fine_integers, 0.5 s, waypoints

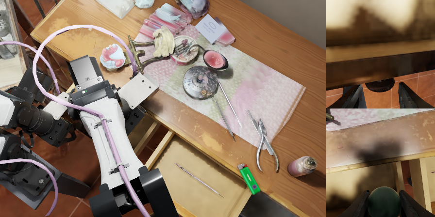R 248 59 70, 36 -9 -93, -16 -99 3, 30. L 124 198 -50, 16 -30 -94, -1 -95 31, 39. Camera 92 -133 887, 24 16 -96, 56 -83 0
24844,5927,6992,30160,-2349,5752,3015,12441,19761,-5038,28205,259,2321,3933

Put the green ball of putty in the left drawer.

24530,7684,-2279,30454,-1020,6563,2337,12457,19756,-5036,28201,262,2319,3812
